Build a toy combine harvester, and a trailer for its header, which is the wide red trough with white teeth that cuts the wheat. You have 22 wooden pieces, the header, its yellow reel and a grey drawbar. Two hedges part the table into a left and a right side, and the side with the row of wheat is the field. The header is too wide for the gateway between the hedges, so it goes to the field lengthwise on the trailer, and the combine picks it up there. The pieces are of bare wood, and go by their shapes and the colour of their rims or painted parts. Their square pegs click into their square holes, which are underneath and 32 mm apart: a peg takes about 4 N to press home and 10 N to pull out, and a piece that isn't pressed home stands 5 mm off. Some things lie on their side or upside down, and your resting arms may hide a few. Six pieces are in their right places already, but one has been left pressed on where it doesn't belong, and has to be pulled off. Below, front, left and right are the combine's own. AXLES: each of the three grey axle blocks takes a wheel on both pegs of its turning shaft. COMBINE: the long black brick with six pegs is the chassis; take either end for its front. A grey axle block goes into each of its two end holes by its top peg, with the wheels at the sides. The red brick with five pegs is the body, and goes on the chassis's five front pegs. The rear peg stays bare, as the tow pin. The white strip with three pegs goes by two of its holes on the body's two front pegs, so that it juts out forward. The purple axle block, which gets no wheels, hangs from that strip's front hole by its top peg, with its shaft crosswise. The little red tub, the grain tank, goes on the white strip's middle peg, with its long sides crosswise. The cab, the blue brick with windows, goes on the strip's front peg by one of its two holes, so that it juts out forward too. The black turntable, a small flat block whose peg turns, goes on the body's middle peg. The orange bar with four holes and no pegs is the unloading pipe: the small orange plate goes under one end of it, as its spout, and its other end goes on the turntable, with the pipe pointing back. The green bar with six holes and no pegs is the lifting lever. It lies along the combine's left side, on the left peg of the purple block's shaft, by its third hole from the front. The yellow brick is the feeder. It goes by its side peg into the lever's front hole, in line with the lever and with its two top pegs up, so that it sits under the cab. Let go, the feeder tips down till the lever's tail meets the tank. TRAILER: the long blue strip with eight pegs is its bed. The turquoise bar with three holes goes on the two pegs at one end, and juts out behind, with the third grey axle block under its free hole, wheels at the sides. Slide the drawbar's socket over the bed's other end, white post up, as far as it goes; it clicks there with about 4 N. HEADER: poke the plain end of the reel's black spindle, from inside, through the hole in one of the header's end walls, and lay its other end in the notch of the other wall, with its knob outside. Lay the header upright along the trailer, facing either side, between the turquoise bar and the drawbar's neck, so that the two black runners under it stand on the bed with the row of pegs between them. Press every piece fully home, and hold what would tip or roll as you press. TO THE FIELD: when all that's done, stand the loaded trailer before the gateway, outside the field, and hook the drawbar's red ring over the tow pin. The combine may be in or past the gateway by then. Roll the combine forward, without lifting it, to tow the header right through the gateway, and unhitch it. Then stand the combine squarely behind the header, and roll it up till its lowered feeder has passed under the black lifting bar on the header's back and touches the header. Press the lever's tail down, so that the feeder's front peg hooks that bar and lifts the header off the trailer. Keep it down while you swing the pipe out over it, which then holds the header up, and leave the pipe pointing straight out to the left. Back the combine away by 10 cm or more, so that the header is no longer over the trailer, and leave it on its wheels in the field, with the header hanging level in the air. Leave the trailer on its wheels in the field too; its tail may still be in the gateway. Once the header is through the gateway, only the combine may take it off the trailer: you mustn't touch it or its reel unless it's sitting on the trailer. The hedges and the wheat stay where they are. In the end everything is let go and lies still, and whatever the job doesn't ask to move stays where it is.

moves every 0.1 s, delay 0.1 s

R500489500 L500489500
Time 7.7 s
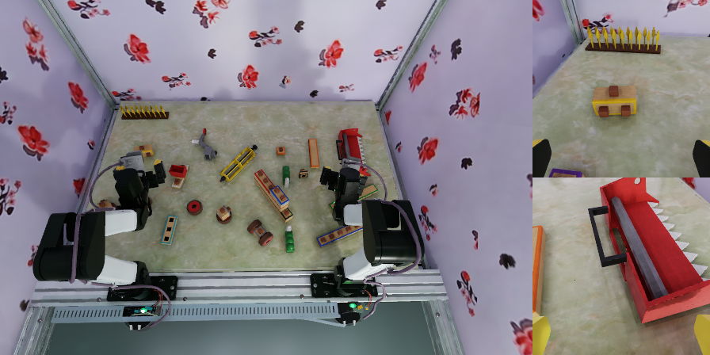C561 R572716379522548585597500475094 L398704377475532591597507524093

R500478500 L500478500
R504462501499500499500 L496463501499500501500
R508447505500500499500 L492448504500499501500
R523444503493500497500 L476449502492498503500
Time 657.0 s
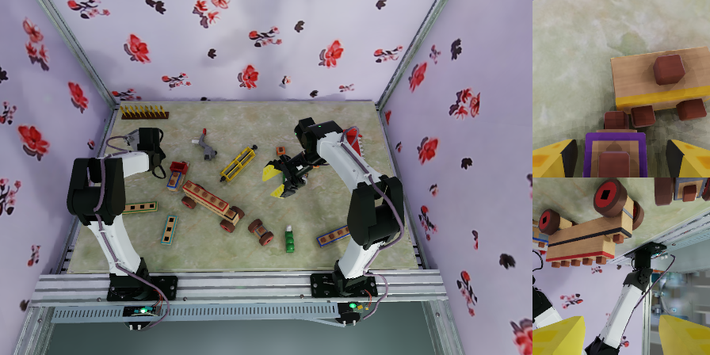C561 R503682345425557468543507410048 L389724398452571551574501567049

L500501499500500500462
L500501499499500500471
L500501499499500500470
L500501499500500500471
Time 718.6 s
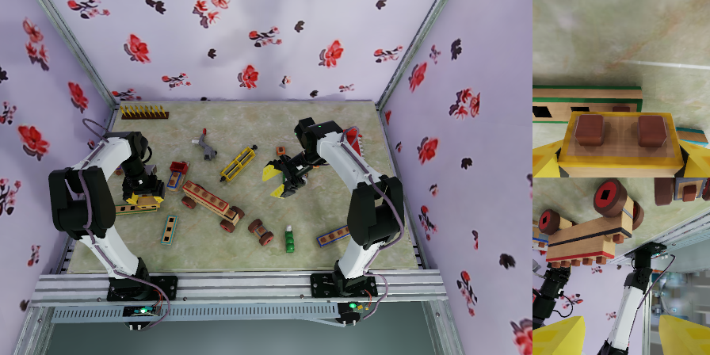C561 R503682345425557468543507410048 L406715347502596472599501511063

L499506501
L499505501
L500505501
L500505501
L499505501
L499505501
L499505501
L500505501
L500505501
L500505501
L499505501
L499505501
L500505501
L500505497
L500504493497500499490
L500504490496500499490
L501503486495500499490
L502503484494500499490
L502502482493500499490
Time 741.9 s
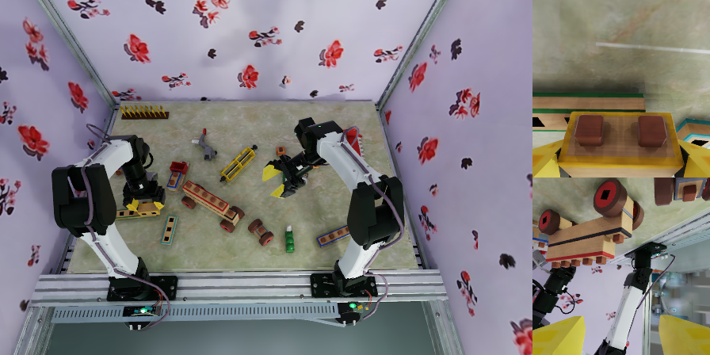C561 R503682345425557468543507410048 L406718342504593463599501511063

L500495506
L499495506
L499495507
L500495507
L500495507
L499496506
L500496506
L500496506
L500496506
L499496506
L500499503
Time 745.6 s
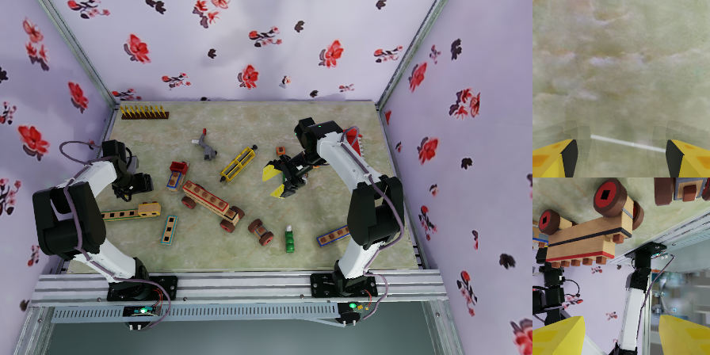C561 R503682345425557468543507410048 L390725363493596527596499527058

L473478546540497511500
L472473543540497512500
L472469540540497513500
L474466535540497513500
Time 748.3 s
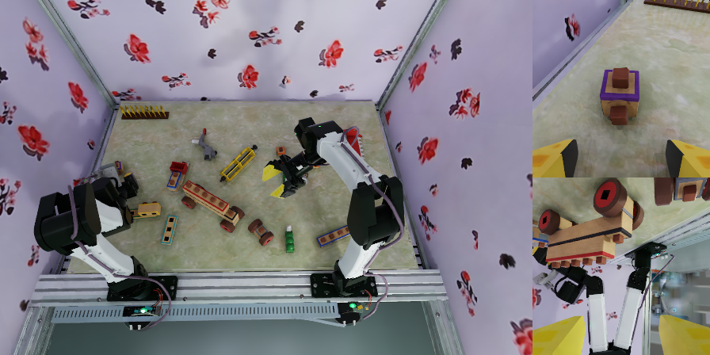C561 R503682345425557468543507410048 L373720372465544583592500539058

L498489504505500502500
L498489504505500502500
L498489504505500502500
L498489504505500502500
L498490504505500502500
L498492503504500502500
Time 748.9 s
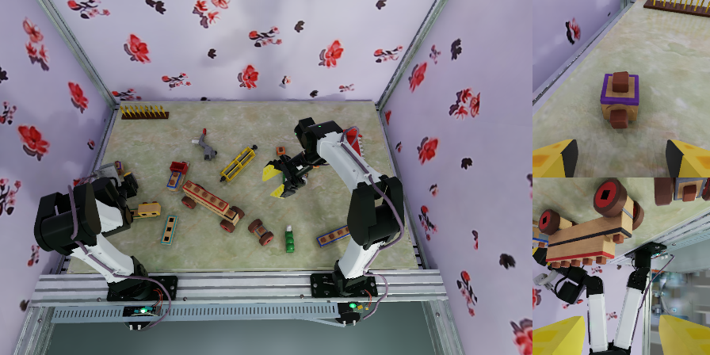C561 R503682345425557468543507410048 L373719372465542584592500539058

L499495502
L499498501
hold
hold
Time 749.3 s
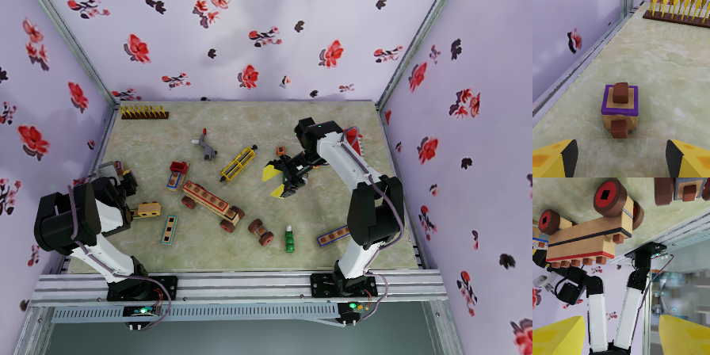C561 R503682345425557468543507410048 L373717373464539585592500539058

hold
L497505505500502500500
L494510511500504500500
L493511516500505500500
L493503522502505501500
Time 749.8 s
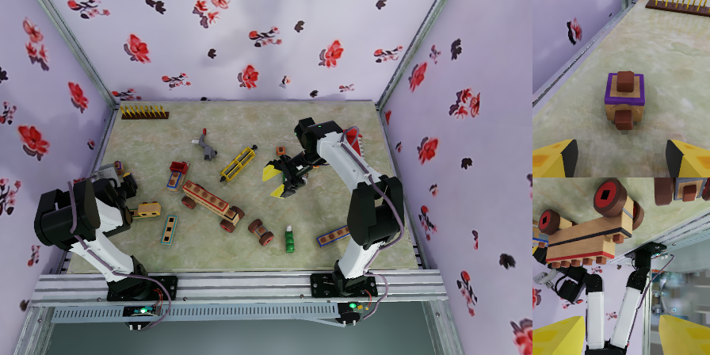C561 R503682345425557468543507410048 L371722372465542584592500538058

L495494524505505502500
L496491519505504502500
L497493516504503501500
L497494515503502501500
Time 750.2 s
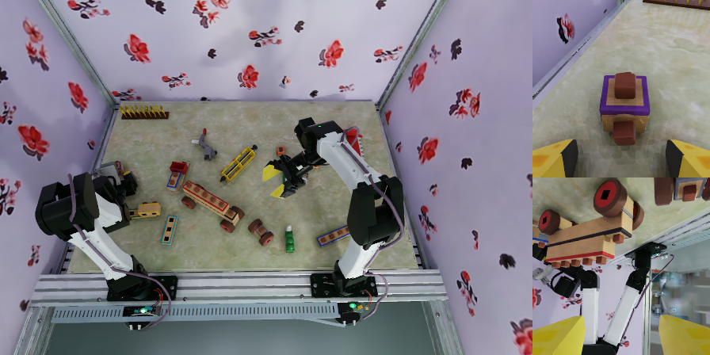C561 R503682345425557468543507410048 L370724376468542585593500536058

L496495517503502501500
L496495516503502501500
L497496515503502501500
L497495515503502501500
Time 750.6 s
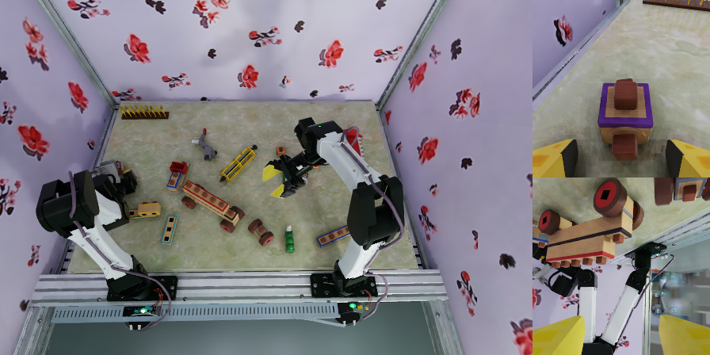C561 R503682345425557468543507410048 L369725379468541585594500535058

L498494513503501501500
L498493511503501501500
L499493509
L499493509
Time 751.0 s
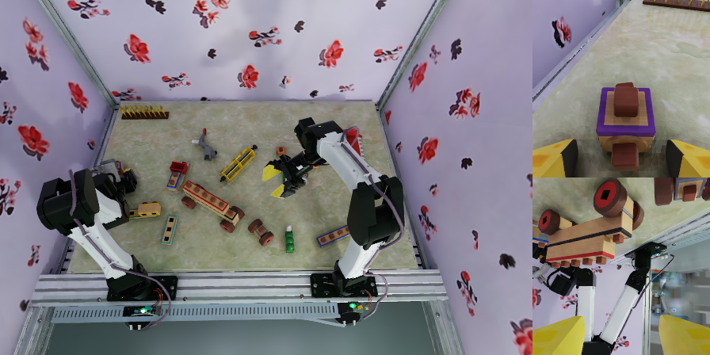C561 R503682345425557468543507410048 L369725380468541585594500535058

L499494509
L499494509
L499493509
L499493509
L499493509
L499493509
L499493509
L499493509
L499493509
L500494507
L501497504
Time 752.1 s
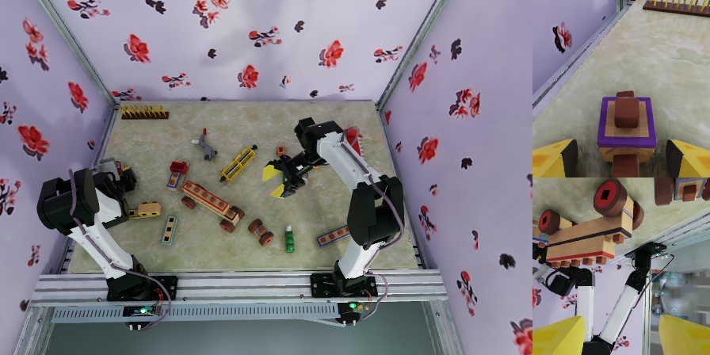C561 R503682345425557468543507410048 L368724381468539586594500535058

L502499502
L502500502
L502500502
L502500502
L502499502
L502499502
L502499502
L502499502
L502500501
L502500501
L503500501500501500460
L502500501500501500460
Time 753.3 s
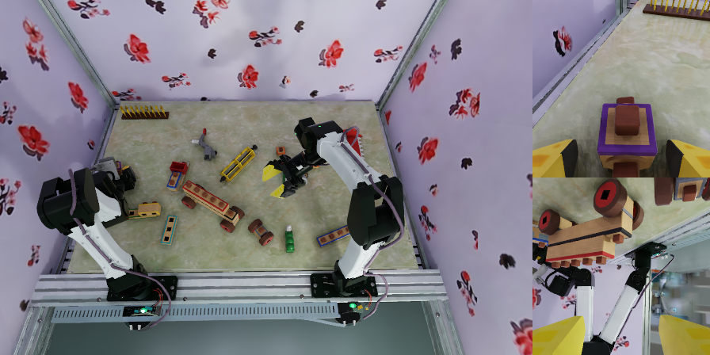C561 R503682345425557468543507410048 L368724382468539586594500535048

L502500501500501500463
L502500501500501499471
L502500501500501499471
L502500501500501500471
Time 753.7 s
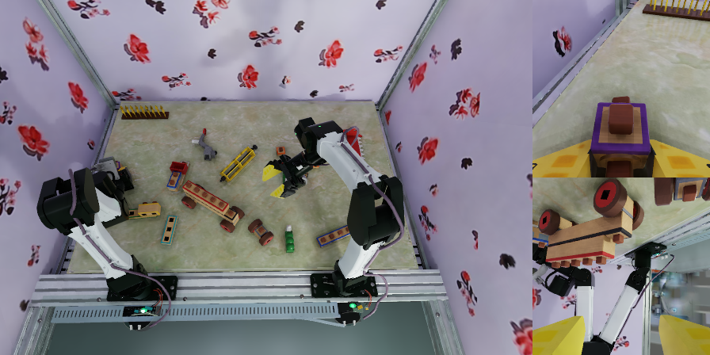C561 R503682345425557468543507410048 L368724382468539586594500535031

L502500501
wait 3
L501493501
L501485500
L501475501497500499490
L501465502494501498490
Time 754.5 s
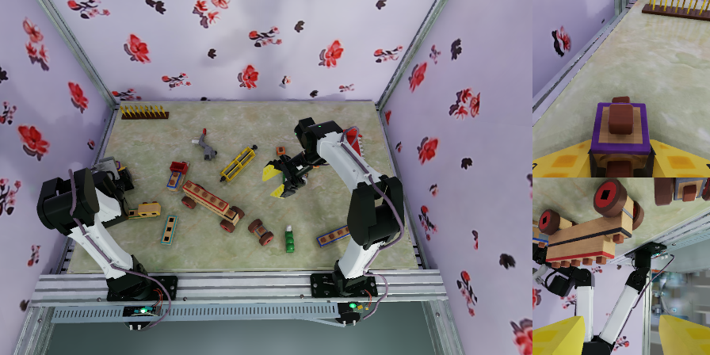C561 R503682345425557468543507410048 L368723382468540586594500535031

L502468503487501497490
L504483501480501495490
L509506493471502493490
L514520484466502491490
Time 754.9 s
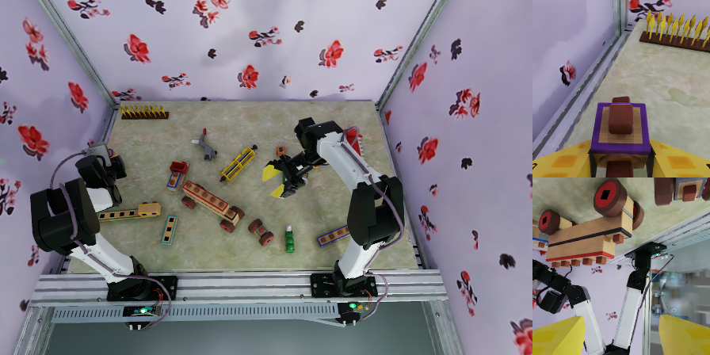C561 R503682345425557468543507410048 L366710386470544585594501533031

L516521476464502492490
L517515472465502493490
L517507468466502494490
L518504463466502495490
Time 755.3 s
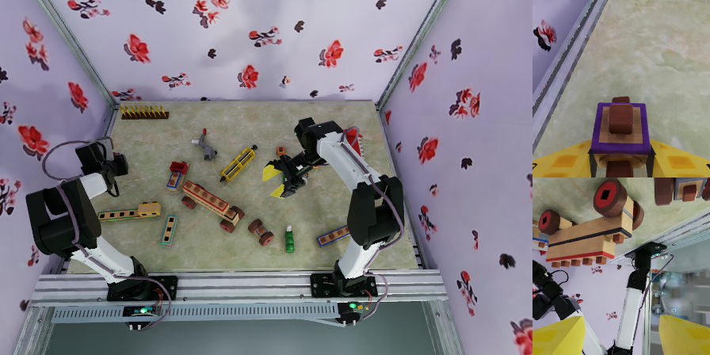C561 R503682345425557468543507410048 L370714385477568569596503529031

L519502457466503495490
L520500452466503495490
L521497448466504495490
L521495445466504496490
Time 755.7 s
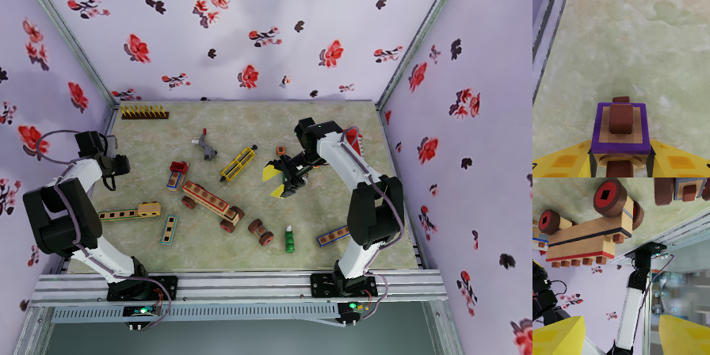C561 R503682345425557468543507410048 L374714380484585549597505524031

L522493442466505496490
L522492439465505495490
L522490436464506495490
L521490434463506495490
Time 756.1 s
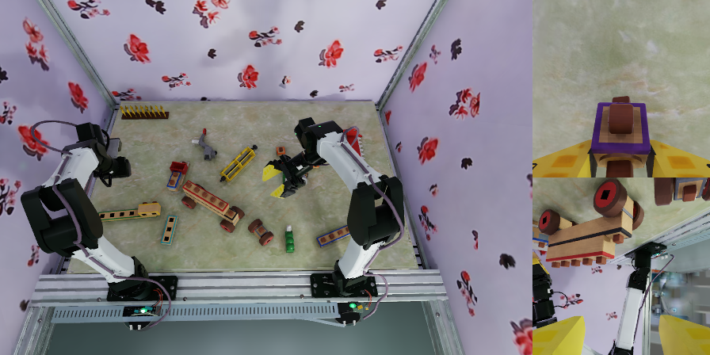C561 R503682345425557468543507410048 L379710370489595528598506518031

L522491431462507495490
L522492429461507494490
L521491428460507494490
L520490429460507494490
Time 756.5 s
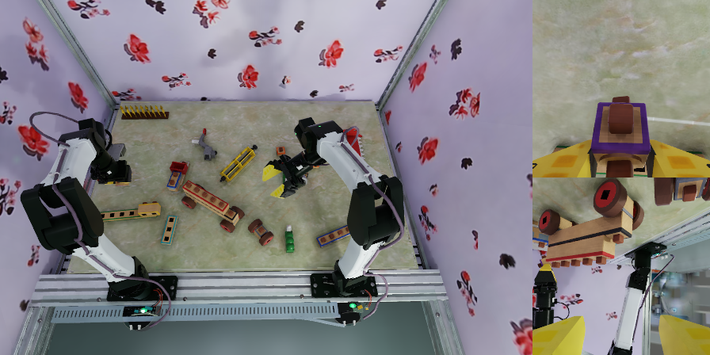C561 R503682345425557468543507410048 L384706360495600505599505510031

L519495430460507494490
L517499433462507494490
L513498443468506495490
L510500450473504496490
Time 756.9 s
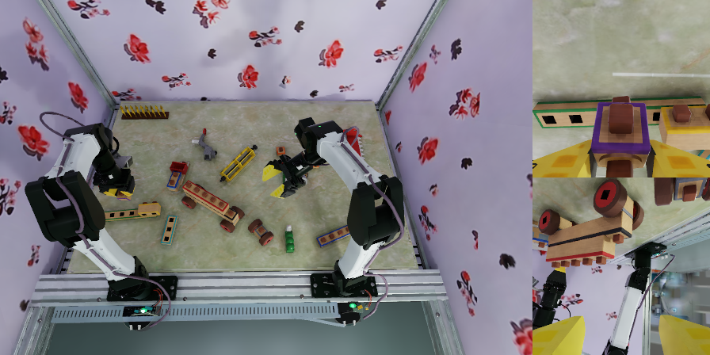C561 R503682345425557468543507410048 L388708348500597477600501503031

L509502455476503497490
L509505457478503497490
L508504462481503497490
L506501469484503498490
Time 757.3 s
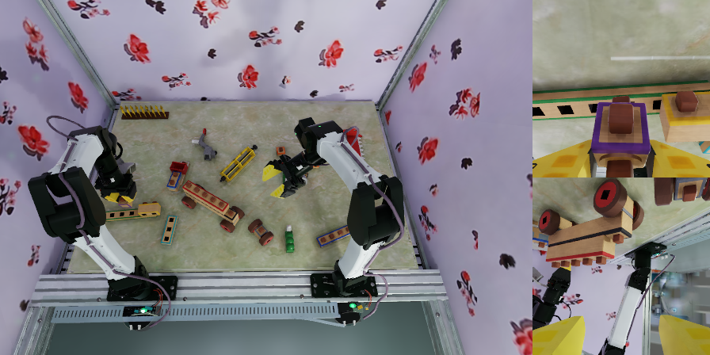C561 R503682345425557468543507410048 L389710345501596471600500502031

L504499476488502499490
L503499478489502500490
L503500481491502500490
L502501482492502501490
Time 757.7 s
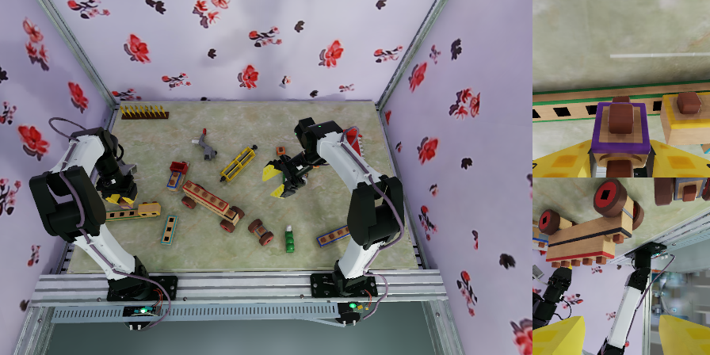C561 R503682345425557468543507410048 L389711345501596470600500502031

L503500481491502500490
L504499478489502500490
L505499475488502500490
L505498474488502500490
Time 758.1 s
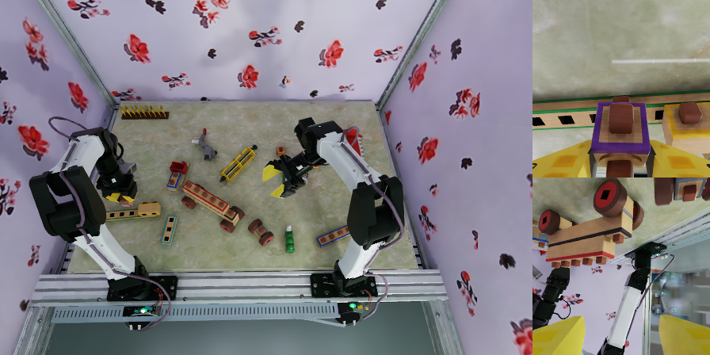C561 R503682345425557468543507410048 L388711346500596473600500502031

L504498474488502499490
L504498474488501499490
L504498473487501499490
L504498473488501499490
L504498474488501499490
L504498473487501499490
L504498473487501499490
L504498473487501499490
L504498473487501499490
L500500500500500500490
L500500500
hold
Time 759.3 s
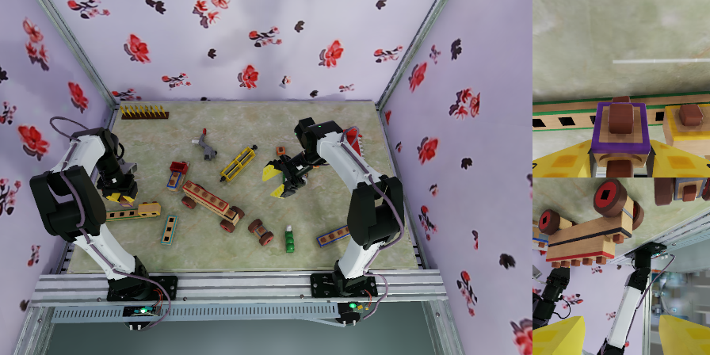C561 R503682345425557468543507410048 L388712348499597474600501501031

L502498496
L502498493497500499490
L502498494
L501499497499500499490
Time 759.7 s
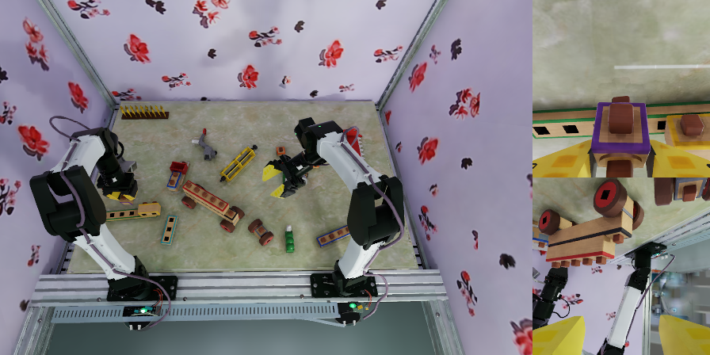C561 R503682345425557468543507410048 L388712349499597476600502501031

L501499499
L501499498
L502498495
L502498495
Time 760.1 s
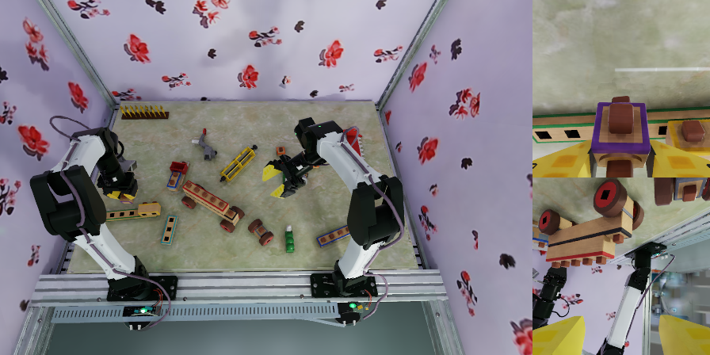C561 R503682345425557468543507410048 L387713350498597478600502501031

L502497494
L502497494
L502497494
L503497494
L503497494
L503497494
L502497493
L502497493
L502497494
L502497494
L502497494
L503497492497500499490
L503496490496500499490
L503496489495500499490
L503496487494500499490
L504496485494500499490
L504496484493500499490
L504496482492500499490
L505495481491500499490
L505495479491500499490
L505495479491500499490
